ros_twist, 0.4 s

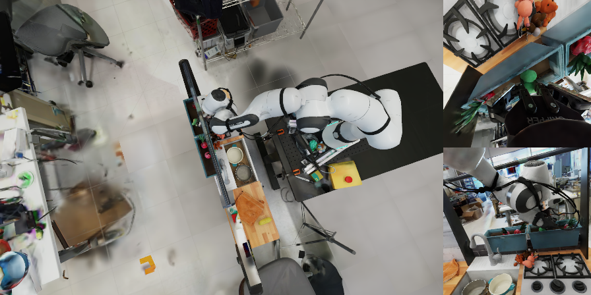R 778 -321 271, 43 0 -90, 45 87 21, 28. Camera 721 45 1360, -4 -15 -99, -96 27 0

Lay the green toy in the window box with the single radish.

twist: {linear: {x: 0.001, y: 0.001, z: 0.000}, angular: {x: 0.00, y: 0.00, z: 0.00}}
gripper: {position: 0.000}
